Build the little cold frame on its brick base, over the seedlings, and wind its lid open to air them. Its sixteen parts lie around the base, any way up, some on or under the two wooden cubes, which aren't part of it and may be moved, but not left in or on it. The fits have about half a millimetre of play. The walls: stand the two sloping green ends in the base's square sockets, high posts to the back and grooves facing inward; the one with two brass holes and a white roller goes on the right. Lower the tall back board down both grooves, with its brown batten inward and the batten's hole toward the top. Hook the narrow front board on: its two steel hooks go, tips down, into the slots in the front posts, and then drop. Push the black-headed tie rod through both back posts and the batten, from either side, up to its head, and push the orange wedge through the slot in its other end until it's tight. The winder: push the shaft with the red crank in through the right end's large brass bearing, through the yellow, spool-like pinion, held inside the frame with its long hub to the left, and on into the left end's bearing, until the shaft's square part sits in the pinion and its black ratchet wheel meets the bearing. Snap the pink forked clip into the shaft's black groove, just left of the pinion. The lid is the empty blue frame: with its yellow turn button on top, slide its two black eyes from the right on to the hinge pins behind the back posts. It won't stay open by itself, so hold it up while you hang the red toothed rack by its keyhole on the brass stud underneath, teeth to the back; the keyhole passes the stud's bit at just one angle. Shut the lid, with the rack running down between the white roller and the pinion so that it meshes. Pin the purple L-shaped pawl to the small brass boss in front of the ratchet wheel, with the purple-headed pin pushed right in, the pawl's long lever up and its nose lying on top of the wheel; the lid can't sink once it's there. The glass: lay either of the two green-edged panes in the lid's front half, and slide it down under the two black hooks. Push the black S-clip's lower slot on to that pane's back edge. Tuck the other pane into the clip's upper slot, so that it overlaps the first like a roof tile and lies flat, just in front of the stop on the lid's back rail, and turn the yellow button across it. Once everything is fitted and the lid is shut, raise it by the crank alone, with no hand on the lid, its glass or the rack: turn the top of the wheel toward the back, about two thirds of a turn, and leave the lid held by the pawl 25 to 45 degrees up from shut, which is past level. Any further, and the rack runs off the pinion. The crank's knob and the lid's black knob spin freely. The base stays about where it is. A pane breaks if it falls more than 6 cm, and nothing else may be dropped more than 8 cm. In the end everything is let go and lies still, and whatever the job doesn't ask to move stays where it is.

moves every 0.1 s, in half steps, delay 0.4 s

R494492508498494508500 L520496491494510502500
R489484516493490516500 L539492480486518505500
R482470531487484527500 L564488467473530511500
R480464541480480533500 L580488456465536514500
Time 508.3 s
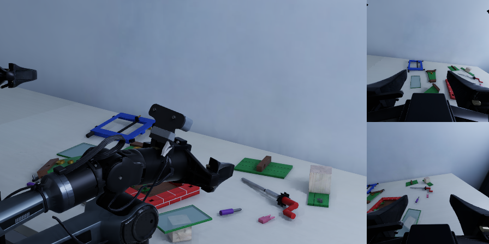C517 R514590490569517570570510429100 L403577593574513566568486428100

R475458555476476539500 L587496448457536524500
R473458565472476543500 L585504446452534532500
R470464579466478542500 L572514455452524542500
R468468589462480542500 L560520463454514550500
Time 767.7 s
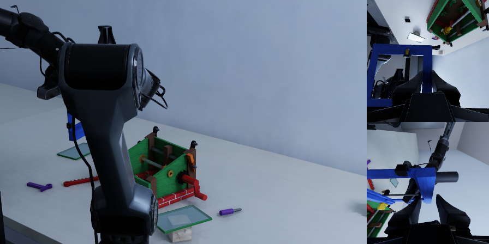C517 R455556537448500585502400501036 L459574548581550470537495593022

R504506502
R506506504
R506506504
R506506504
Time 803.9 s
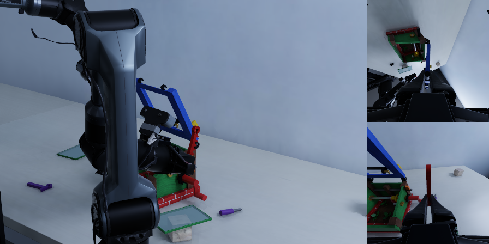C517 R505606530570532564567500426008 L469580583567572484565452559012

R487524561 L494498506
R498522544 L494498506
R507516526 L494498506
R505510520 L496498504
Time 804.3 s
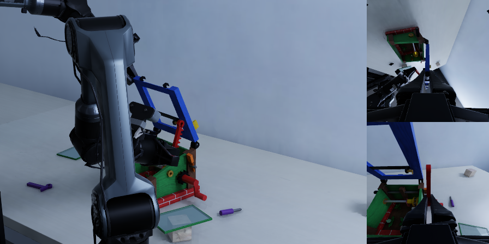C517 R496609548569530565568502427008 L470579584567572483565453559012

R501506514
R499504512
R498504508
R498504508
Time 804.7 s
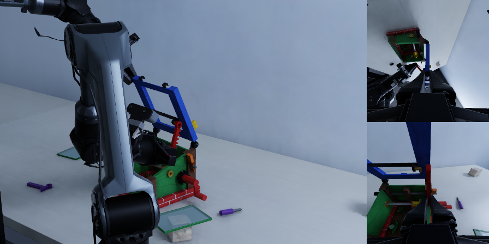C517 R496612554570531564567501426008 L469579585566573483566454560012

R498506508
R498506508
R500504506
hold
hold
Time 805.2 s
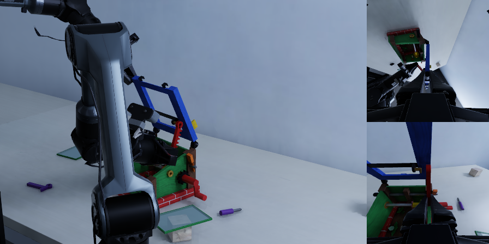C517 R496612555570531564567501426008 L469579585566573483566454560012

hold
hold
R500500504502502498493
R500500506
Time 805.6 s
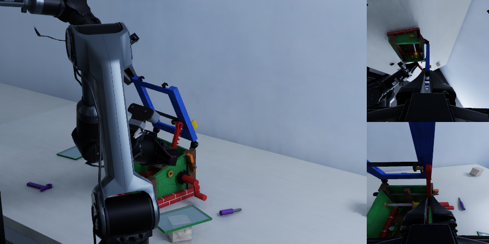C517 R496613556570532564567501426008 L469579585566573483566454560012

R502498508502502496493
R504496508504502494493
R504494506504502494493
R504492502502502496493
R502492500
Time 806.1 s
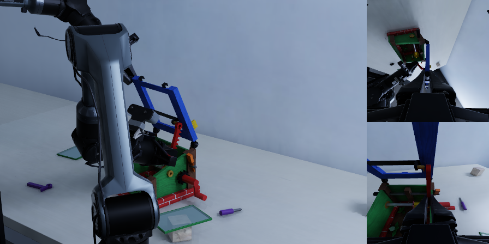C517 R495613557570532564567501426008 L469579585566573483566454560012

R502492500
R502492500
R502492500
R502492500
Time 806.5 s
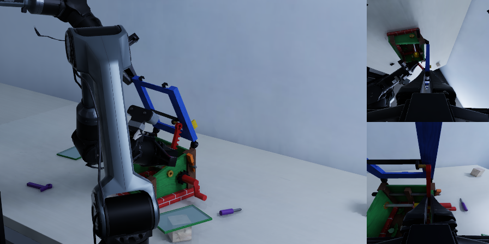C517 R496614558570531564567500426008 L469579585566573483566454560012

R502492500
R502494500
R500496500
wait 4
R500496500
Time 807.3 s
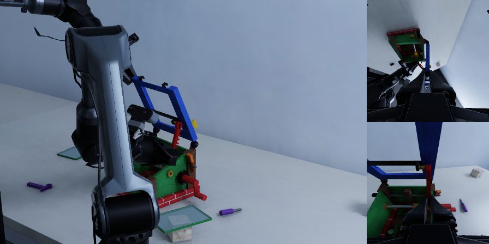C517 R496613558571530564567500426008 L469579585566573483566454560012

R498494500
R498496500
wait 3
R498500500
R496500502
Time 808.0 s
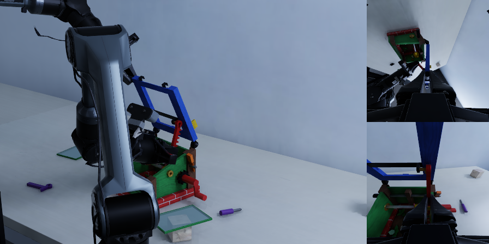C517 R496612558571530564567500426008 L469579585566573483566454560012

R494502504
R494502504
R492502506
R492502506
R492502506
R494504506
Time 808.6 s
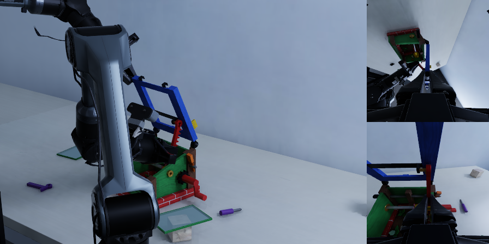C517 R496612558571530564567501425008 L469579585566573483566454560012

R494504506
R494502506
R494504506
R494502506
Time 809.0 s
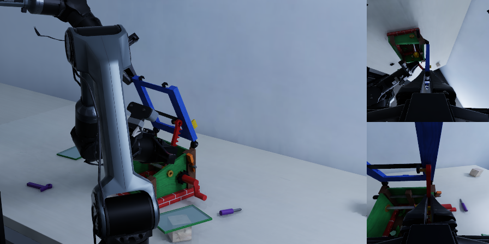C517 R496612558572530563566501425008 L469579585566573484566454560012

R494502504
R494502502
hold
hold
hold
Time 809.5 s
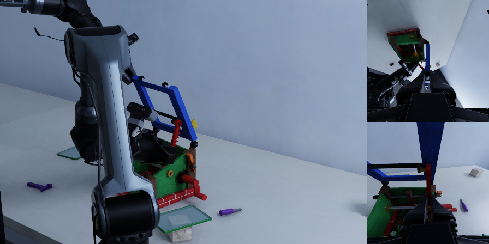C517 R495612559572530563566501425008 L469579585566573484566454560012

R498502502
hold
R498502504
R496502506
R496500506
R496502506
R496502506
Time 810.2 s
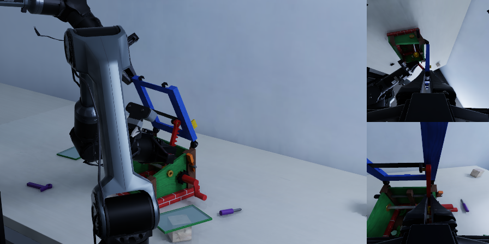C517 R495612559571530564566501425008 L469579585566573484566454560012

R496502504
hold
hold
hold
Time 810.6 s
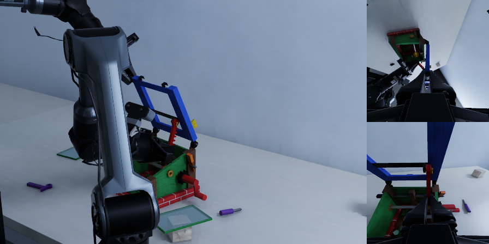C517 R494612560571529564567500426008 L469579585566573484566454560012

hold
R498500502
R498500500
R498500500498498502493
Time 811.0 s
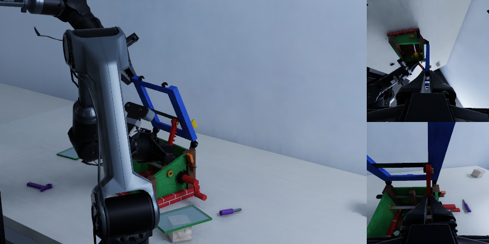C517 R494612560571529564566501425008 L469579585566573484566454560012

R498500498
hold
hold
R492496492498498502515
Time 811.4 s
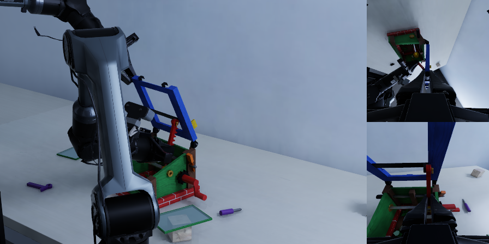C517 R494612560572530563566501425008 L469579585566573484566454560012

R487494487498498502515
R475486477498498502511
R478484465500502504500
R468472466498492506500
R459462474496480504500
R448450496490456500540
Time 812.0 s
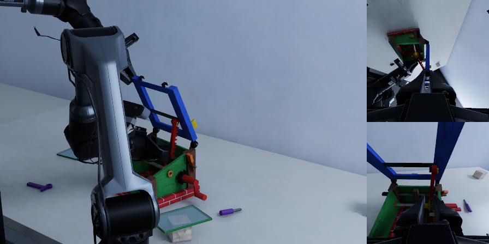C517 R490611561569530566569499428021 L469579585566573484566454560012

R439444511484436495540
R431442515481418485540
R429444511479410475540
R447458485475410469532
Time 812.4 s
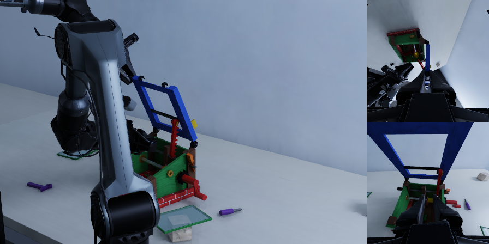C517 R481605558561532573577498436028 L469579585566573484566454560012

R464470462474412465515
R499494430467424470500
R528514409461438478500
R567536391454462492500
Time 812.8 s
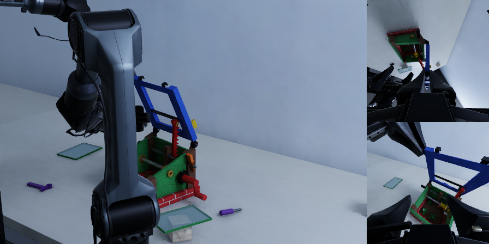C517 R468594561525536590597486479091 L469579585566573484566454560012

R590552384450480500500
R610566385448498504500
R615576389448508502500
R605576405454514498500
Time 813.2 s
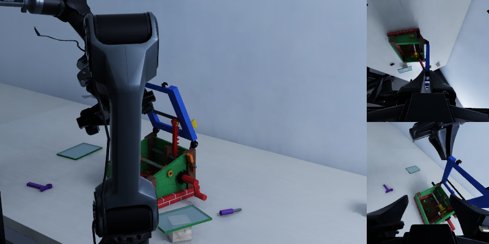C517 R466590554494547588593471522099 L469579585566573484566454560012

R592574416458516496500
R569560437468514498500
R550552452474514503500
R526536469482512505500
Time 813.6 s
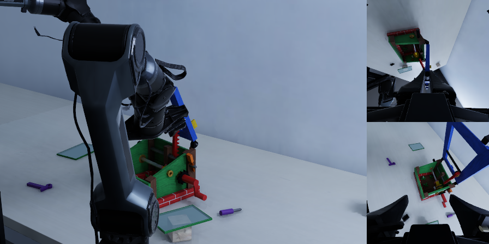C517 R484599536489571570590477538099 L469579585566573484566454560012

R511524481488510505500
R505516486494510508500
R503514488496510510500
R502514490496510510500
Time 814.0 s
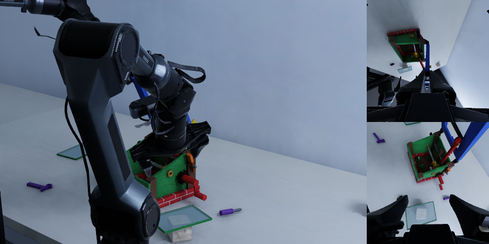C517 R495607528495581558590478538099 L469579585566573484566454560012

R500512490496512510500
R500510492496510508500
R500506496498508506500
R500504498
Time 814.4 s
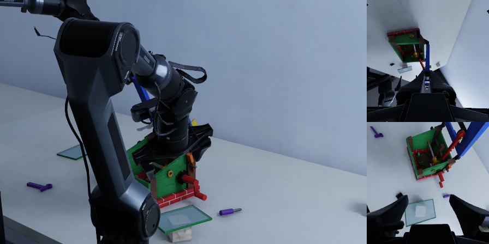C517 R496608527496583556589477539099 L469579585566573484566454560012

hold
hold
hold
hold
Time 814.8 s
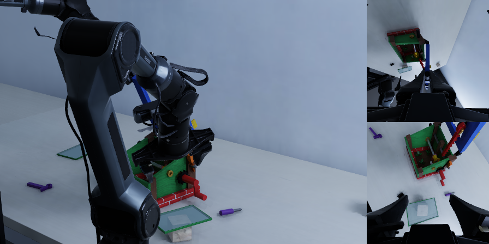C517 R496609526496583555591481536099 L469579585566573484566454560012

L498502496
L494504492
L487510485
L481516477
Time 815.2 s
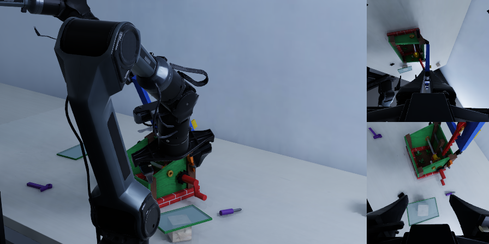C517 R496609525495584555592482535099 L469579585566573484566454560012

L475524473
L471528473
L471532473
L473534475
L477532477
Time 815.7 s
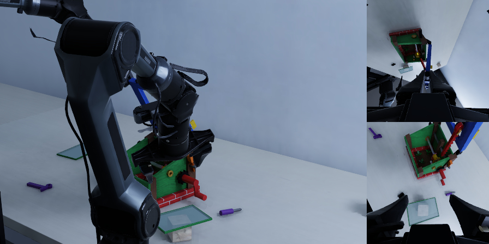C517 R496609525495584555592482535099 L467580583566573484566454560012

L479530479
L483530481
L483530483
L485530485
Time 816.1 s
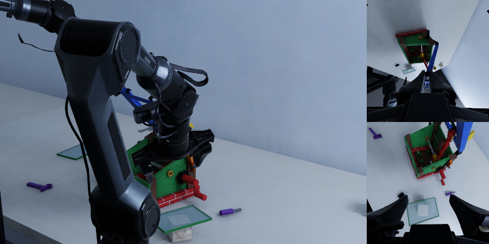C517 R496609525495584555592482535099 L462584579566573484566454560012

L485530487
L487528487
L488526489
L492520492
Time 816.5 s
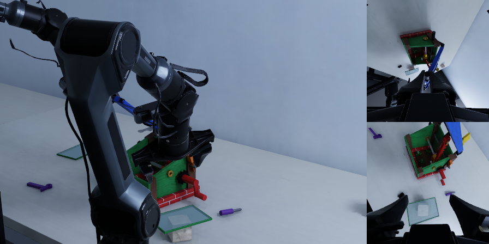C517 R496609525495584555592482535099 L459589576566573484565453560012

L494516494
L496510496
L496508496
L498506498
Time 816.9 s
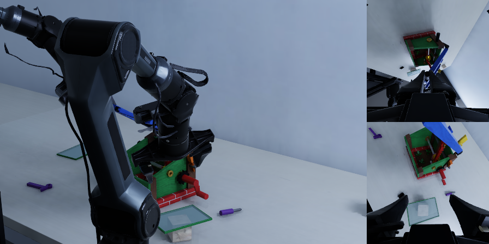C517 R496609525495584555592482535099 L457593574567573484565453559012

L498506498
L498506498
L498506498
L498504498
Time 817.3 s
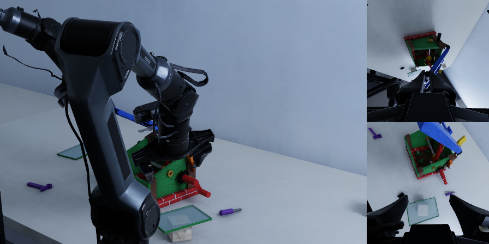C517 R496609525496584555592482535099 L457594574567573484565453559012

hold
hold
hold
hold
hold
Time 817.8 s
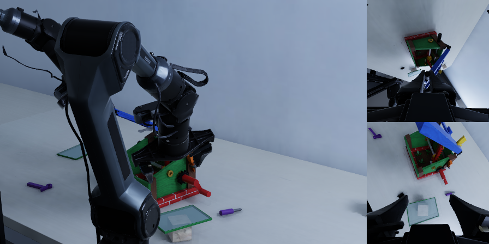C517 R496609525496584555592482535099 L456594574567573484565453559012

hold
L498508498
L496514496
L492528492
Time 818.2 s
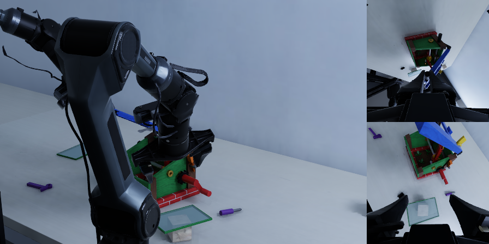C517 R496609525496584555592482535099 L456594574567573484565453559012

L490538490
L488552489
L488558489
L492566492498502500490
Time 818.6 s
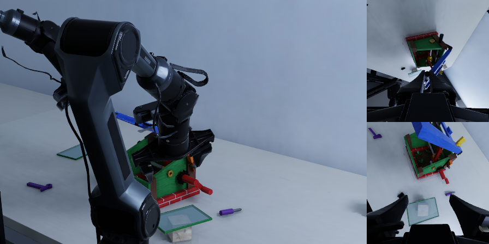C517 R496609525496584555592482535099 L456596573566573484566454560012

L494572492
L498574494
L502572496
L506566498
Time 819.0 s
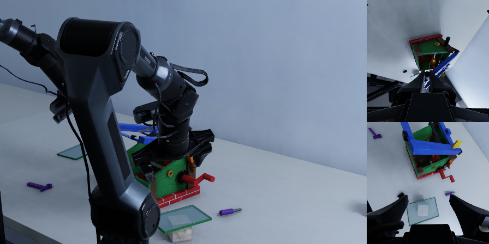C517 R496609525496584555592482535099 L454604571567572485565452559012

L508560500
L508546500
L508534502
L506520500
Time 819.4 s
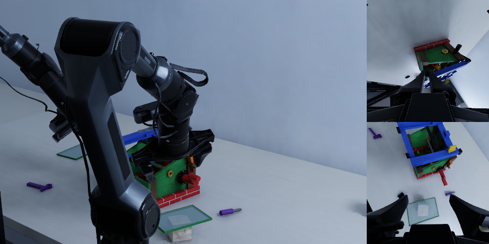C517 R496609525496584555592482535099 L453615571567573484566453559012

L504512498
L502506498
L502504498
L502504498
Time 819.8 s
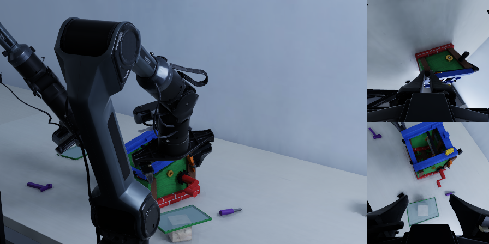C517 R496609525496584555592482535099 L454622571567573484565453559012

L502504498
L502504498
hold
hold
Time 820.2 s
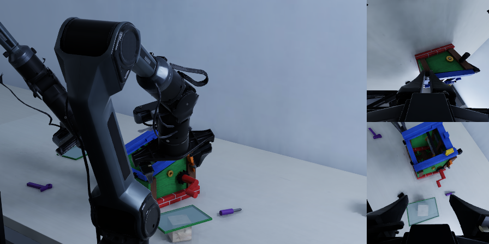C517 R496609525496584555592482535099 L454622571567573484565453559012

hold
hold
hold
L500498498500500500517
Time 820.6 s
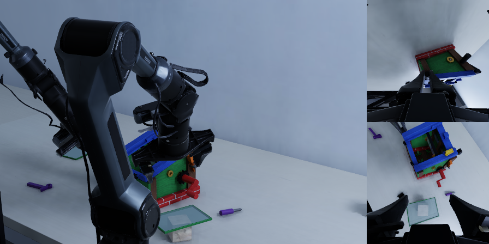C517 R496609526496584555592482535099 L454623571566573484566453559012

L500498498500500500517
L498496498500500500512
L496496500
L490488502
L484480505
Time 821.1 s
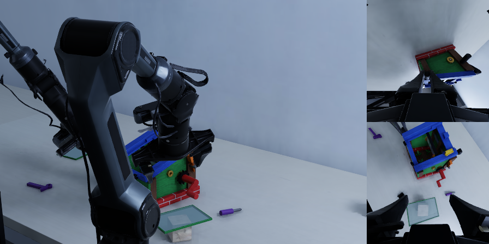C517 R496609526496584555592482535099 L454623571566573484566454560021

L470470507
L458466508502502502500
L432480507498496510500
L412496506493490520500
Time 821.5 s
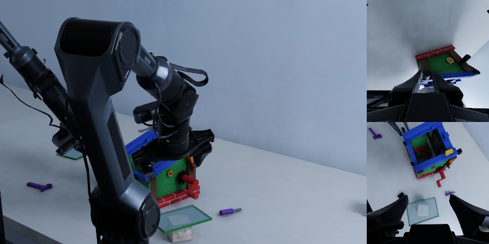C517 R496609526496584555592482535099 L454623572566573484565454561028

L386522503488480531518
L370540502484474539518
L354554495482468545509
L348560491482464549500
